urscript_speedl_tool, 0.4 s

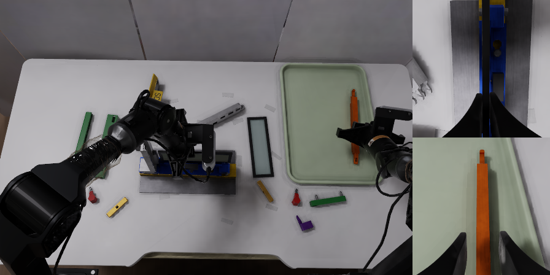R 431 874 385, 9 71 70, 99 0 -12, 26. L -34 810 282, 26 97 0, -2 0 -100, 5. Camera 929, 1 93 37, 100 -1 0

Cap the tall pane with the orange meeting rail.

speedl(in_tool([0.000, 0.000, 0.000, 0.00, 0.00, 0.00]), a=5) # right
rq_move(188) # right
speedl(in_tool([-0.003, -0.001, 0.014, 0.00, 0.00, 0.00]), a=5) # left
rq_move(255) # left
